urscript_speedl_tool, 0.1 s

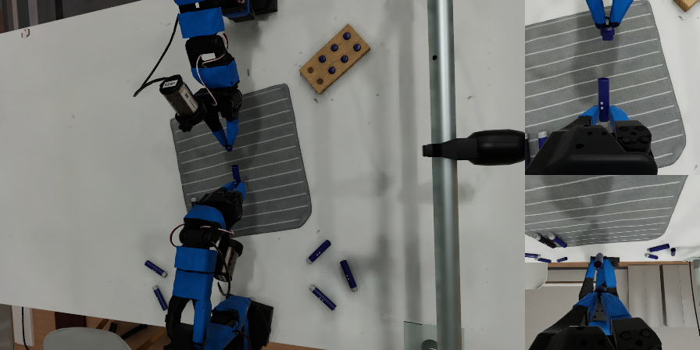R -246 542 20, 2 50 -86, 100 0 2, 5. L -256 595 -63, 1 91 41, 100 0 -1, 11. Camera 665, -34 94 -7, 94 34 0

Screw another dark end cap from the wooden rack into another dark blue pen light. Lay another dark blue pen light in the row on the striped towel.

speedl(in_tool([-0.001, 0.001, 0.020, 0.02, -0.02, 0.00]), a=5) # right
rq_move(255) # right
speedl(in_tool([0.027, -0.001, -0.018, 0.00, 0.14, 0.00]), a=5) # left
rq_move(255) # left
